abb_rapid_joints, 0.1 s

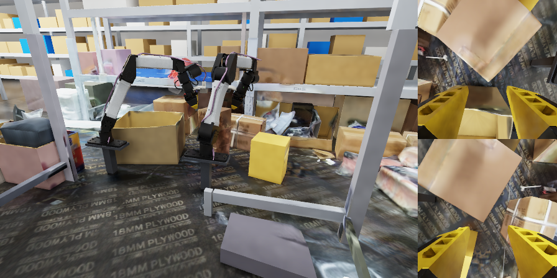R joints -19 114 108 -90 -22 -117, 355 -328 344, 3 39 -92, 99 11 7, 62. L joints -51 119 114 -63 8 21, 287 -124 346, 12 -38 -92, -96 -28 -1, 63. Camera -907 -541 665, 89 25 -38, 28 -96 0
T_ROB_R: MoveAbsJ [-18.8,114.3,107.7,-89.7,-22.1,-117.5], vmax, fine, tool0;
T_ROB_R: g_MoveTo 62.0;
T_ROB_L: MoveAbsJ [-50.9,119.3,114.0,-62.8,8.4,21.1], vmax, fine, tool0;
T_ROB_L: g_MoveTo 62.9;

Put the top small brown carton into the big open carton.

T_ROB_R: MoveAbsJ [-18.9,114.4,107.6,-92.5,-22.6,-117.9], vmax, fine, tool0;
T_ROB_R: g_MoveTo 61.7;
T_ROB_L: MoveAbsJ [-50.9,119.0,113.7,-62.1,9.0,20.8], vmax, fine, tool0;
T_ROB_L: g_MoveTo 62.5;
